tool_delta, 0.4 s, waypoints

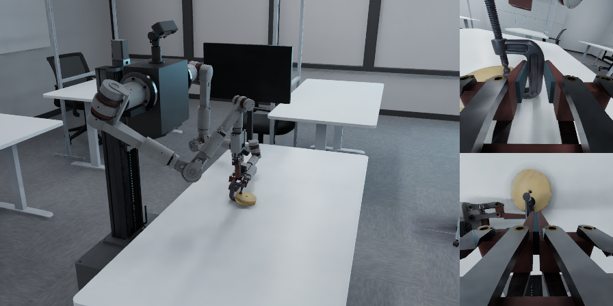R 35 730 1739, 1 100 -1, -35 0 -94, 0. L 16 804 1766, -37 12 -92, -92 -19 34, 21. Camera 865, 0 34 94, 100 0 0

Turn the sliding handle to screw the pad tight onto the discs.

R500476501500500500500 L498499500500496499479
